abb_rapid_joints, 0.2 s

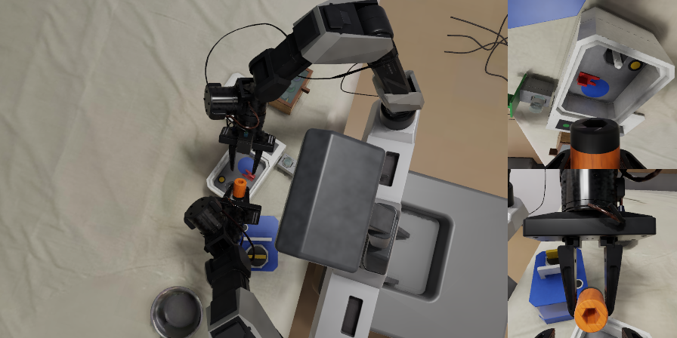R joints 28 102 -70 23 33 -63, 301 -69 228, -7 71 -70, 100 9 0, 43. L joints -43 112 -66 -3 -17 -138, 299 -21 183, 7 -70 -71, 100 9 1, 30. Camera 235 71 1062, 5 -17 -98, -96 -28 0
T_ROB_R: MoveAbsJ [28.1,102.2,-70.3,22.8,33.2,-63.2], vmax, fine, tool0;
T_ROB_R: g_MoveTo 42.5;
T_ROB_L: MoveAbsJ [-42.7,111.5,-66.0,-2.7,-17.3,-138.4], vmax, fine, tool0;
T_ROB_L: g_MoveTo 29.7;

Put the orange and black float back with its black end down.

T_ROB_R: MoveAbsJ [28.3,102.6,-70.5,22.9,32.9,-63.0], vmax, fine, tool0;
T_ROB_R: g_MoveTo 44.1;
T_ROB_L: MoveAbsJ [-42.7,111.5,-65.9,-2.8,-17.3,-138.4], vmax, fine, tool0;
T_ROB_L: g_MoveTo 16.5;
